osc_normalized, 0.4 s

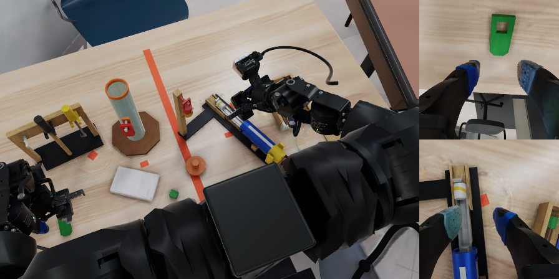R 341 -165 73, 59 20 -78, 27 -96 -4, 32. L 214 307 43, -17 2 -99, 2 -100 -3, 38. Camera -46 67 798, 39 -16 -91, -37 -93 0

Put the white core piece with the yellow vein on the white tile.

[0.070, 0.128, 0.022, 0.027, -0.190, 0.074, 0.32, 0.000, 0.000, 0.000, 0.000, 0.000, 0.000, 0.18]
